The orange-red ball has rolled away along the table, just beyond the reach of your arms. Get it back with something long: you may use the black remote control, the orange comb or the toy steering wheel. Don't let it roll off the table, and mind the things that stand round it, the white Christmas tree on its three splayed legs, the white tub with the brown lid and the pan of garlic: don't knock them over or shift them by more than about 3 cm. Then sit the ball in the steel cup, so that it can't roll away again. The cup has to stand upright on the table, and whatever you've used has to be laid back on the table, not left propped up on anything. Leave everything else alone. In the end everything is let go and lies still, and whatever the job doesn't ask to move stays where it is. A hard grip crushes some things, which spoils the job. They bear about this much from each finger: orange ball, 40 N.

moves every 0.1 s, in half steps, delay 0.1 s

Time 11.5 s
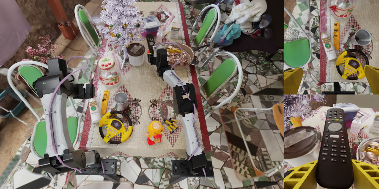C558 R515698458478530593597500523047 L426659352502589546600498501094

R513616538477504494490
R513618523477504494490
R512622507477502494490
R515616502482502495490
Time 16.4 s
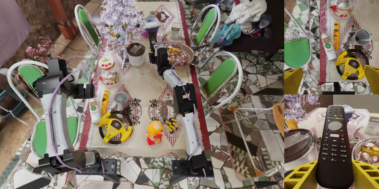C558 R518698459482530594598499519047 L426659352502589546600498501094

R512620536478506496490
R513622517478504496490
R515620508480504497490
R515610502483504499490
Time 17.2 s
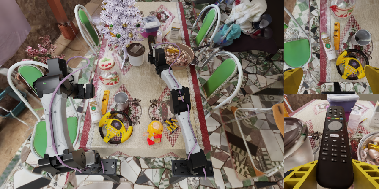C558 R517711463484537592598498518047 L426659352502589546600498501094

R519542459
R518510441
R520512432
R521514427
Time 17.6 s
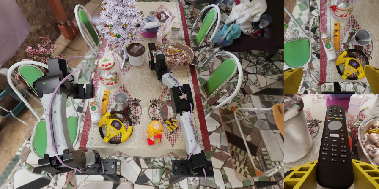C558 R519718455485541590598498518047 L426659352502589546600498501094

R518516426
R515516423
R511516422
R508518421
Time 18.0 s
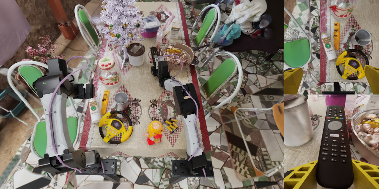C558 R522718440485540591599498517047 L426659352502589546600498501094

R508522419
R510522418
R514524417
R514522425
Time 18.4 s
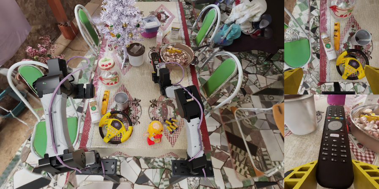C558 R523718427485539591598498517047 L426659352502589546600498501094

R512522432
R509520445
R508518454
R508516469
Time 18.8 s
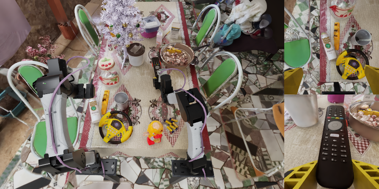C558 R524719418485539591598498517047 L426659352502589546600498501094

R507516479
R505508488
R504504491
R504490493
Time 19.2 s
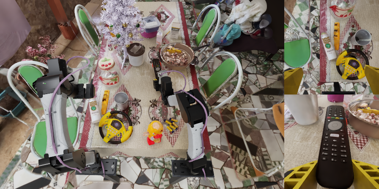C558 R525719416485539591599498517047 L426659352502589546600498501094

R504478493
R504474491
R504474493
R502488493494502502490
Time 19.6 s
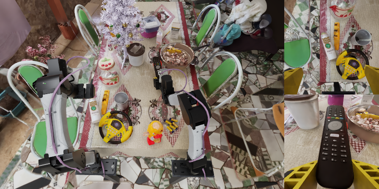C558 R525712416485537592599498517047 L426659352502589546600498501094

R503500495492502500490
R503510497492502500490
R502510499
R501504502
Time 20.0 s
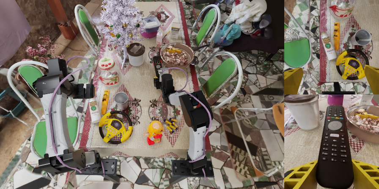C558 R525712414485540590599498517047 L426659352502589546600498501094

hold
R499498504
R499496504
hold
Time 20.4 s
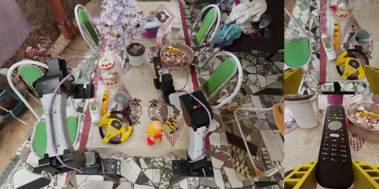C558 R525712415486540590599499516047 L426659352502589546600498501094

hold
hold
hold
hold
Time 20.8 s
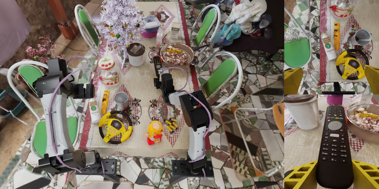C558 R525712415486540590599499516047 L426659352502589546600498501094

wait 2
R500504506
R501502512
R501502531500502500490
R503508545500504500490
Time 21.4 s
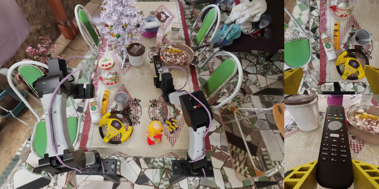C558 R525710416485539591599499516047 L426659352502589546600498501094

R507518567498506499490
R512536580491510498490
R514548594487512498490
R522550604486514496490
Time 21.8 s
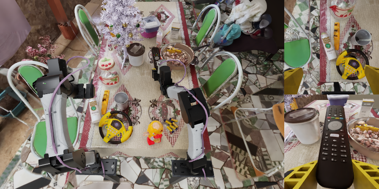C558 R522704428486534593599500515047 L426659352502589546600498501094

R525554601486514496490
R525560593484512496490
R523572574482510497490
R520580563482510497490
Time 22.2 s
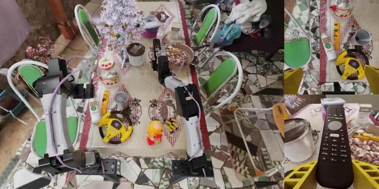C558 R523702446491532594600500509047 L426659352502589546600498501094

R520592540482508497490
R518598528482506497490
R518602512484504496490
R519598507486504496490
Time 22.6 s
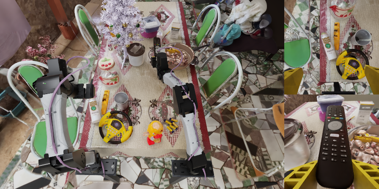C558 R523706453494534594600500507047 L426659352502589546600498501094

R519584501489504497490
R517570501491504498490
R516558491493502498490
R517556480495502497490
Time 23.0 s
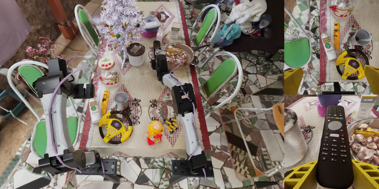C558 R523711453494537593600500506047 L426659352502589546600498501094

R518558460493502498490
R515546444495502497490
R513520430
R514522417
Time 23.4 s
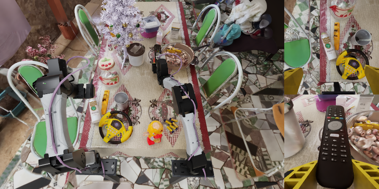C558 R526717446496538592600499505047 L426659352502589546600498501094

R506522413
R501524410
R502524412
R504524412
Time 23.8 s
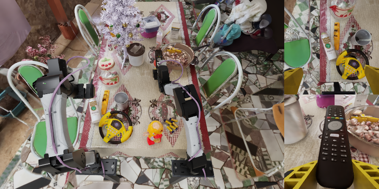C558 R526718434496538592600499505047 L426659352502589546600498501094

R504522412
R503522410496502501490
R504518412
R506518411
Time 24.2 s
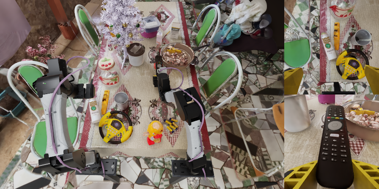C558 R525719419496539592600499505047 L426659352502589546600498501094

R508518419
R508518425
R508518440
R508518448
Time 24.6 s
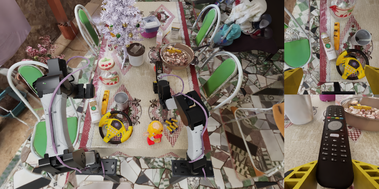C558 R525720408495539592600499505047 L426659352502589546600498501094

R510516464
R511516472
R511510480
R510506483
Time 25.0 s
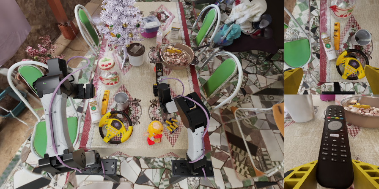C558 R525719405496538592600500505047 L426659352502589546600498501094

R508492483
R508482483
R508476483
R508476485495500497490
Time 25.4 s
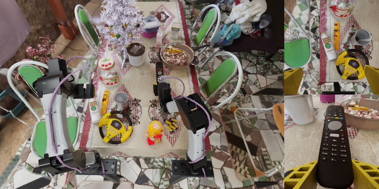C558 R525715405495537593600500505047 L426659352502589546600498501094

R509490487493500498490
R507500488493500496490
R505510490493500496490
R506510492495500497490
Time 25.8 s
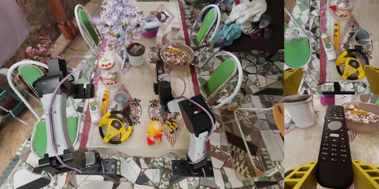C558 R526712404496538592600500505047 L426659352502589546600498501094

R505506495
R505504496
R503504497
R503504497
R503504495
R503504497
R503502497
R503504497
R503504497
R503504497
R503506497
R505500488
R505494482
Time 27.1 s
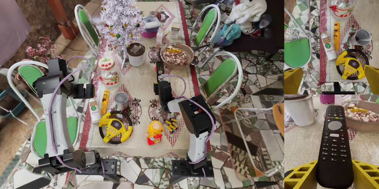C558 R526713403496540592600499505047 L426659352502589546600498501094

R512480463
R517466449
R534470438498494499490
R546482437496488499490
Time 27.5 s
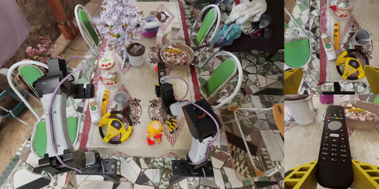C558 R529708395496539592600499505047 L426659352502589546600498501094

R572516440491472496490
R594548444486462496490
R594570450486452494490
R577570455489444497490
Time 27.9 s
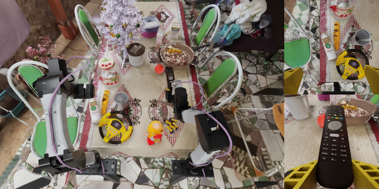C558 R549712385491546588599499511047 L426659352502589546600498501094

R543556467496440499490
R522552475500442500490
R496560480500452500490
R483564484499460502490
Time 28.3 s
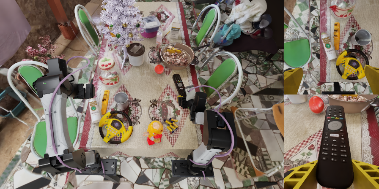C558 R560719382478549584596499526047 L426659352502589546600498501094

R476558490501472502490
R478552496503480503490
R482542497503486503490
R487538499503488503490
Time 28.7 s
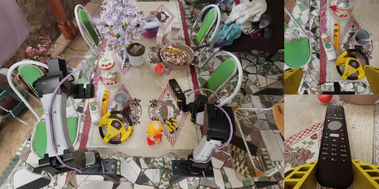C558 R558728380468550581593499537047 L426659352502589546600498501094

R489528499503490503490
R489524499501492504490
R491520496501492502490
R490518495499492502490
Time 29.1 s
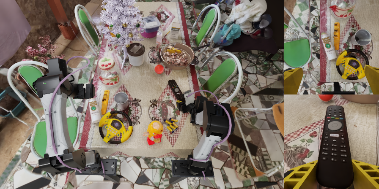C558 R558729381468548581593498538047 L426659352502589546600498501094

R490522493497492503490
R490524493495492505490
R490522493495494505490
R490520493495494504490
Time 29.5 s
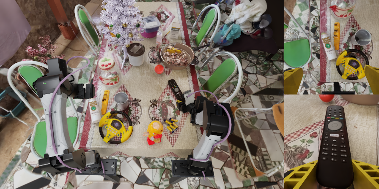C558 R558730380467548581592498539047 L426659352502589546600498501094

R493508496499496502526
R495504497501498502526
R498504499500498500523
R498510494
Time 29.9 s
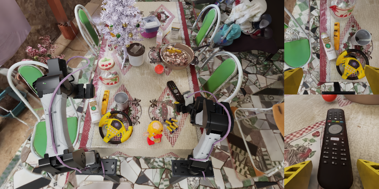C558 R557730381464547581591499541071 L426659352502589546600498501094

R500514494494502500500
R500514494494502500500
R502512493494502500500
R503512495494502500500
R503508495
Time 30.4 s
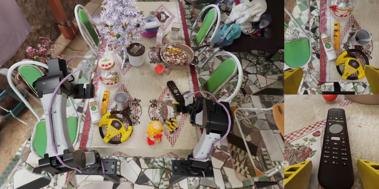C558 R557731380464547580591500542071 L426659352502589546600498501094

R501506498
hold
hold
hold
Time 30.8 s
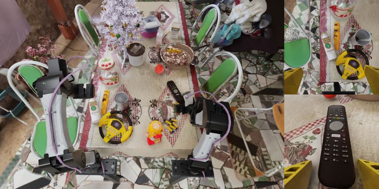C558 R557731380464549580591500541071 L426659352502589546600498501094

hold
hold
R500486500
R500476500
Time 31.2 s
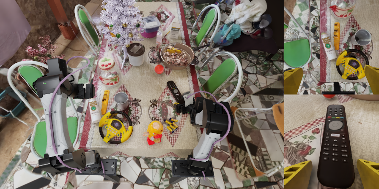C558 R557732380464549579591500541072 L426659352502589546600498501094

R499446504
R496414509
R487400533501504498500
R477402557498506499500
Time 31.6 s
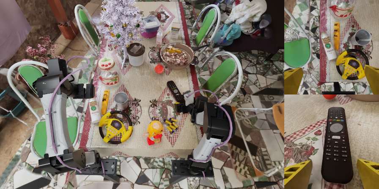C558 R557726379465550579592500540072 L426659352502589546600498501094

R456426585487510498506
R445446599479516498506
R437462616472522498507
R436480625465526495500
